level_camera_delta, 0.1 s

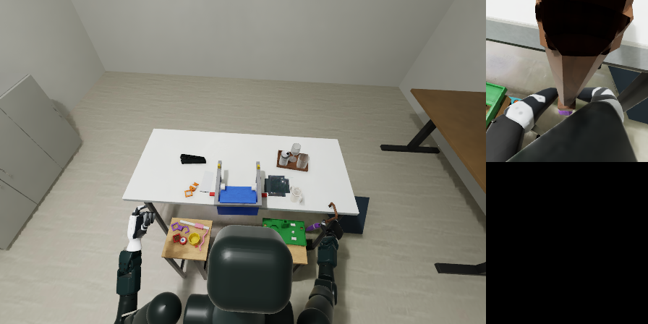R 513 1197 536, -14 59 79, 98 -1 18, 15, tips 7 77 187, 23 116 184, 7 87 132, -14 98 127, -34 112 121. L -347 789 372, 61 -77 19, -39 -8 92, 47, tips 9 94 187, -1 144 196, 15 94 146, 37 102 140, 57 114 132. Camera 1134, 2 78 62, 100 -2 0

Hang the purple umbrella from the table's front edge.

R495503506500500498485t500500500i500500500 L500500500500500500504t500500500i500500500
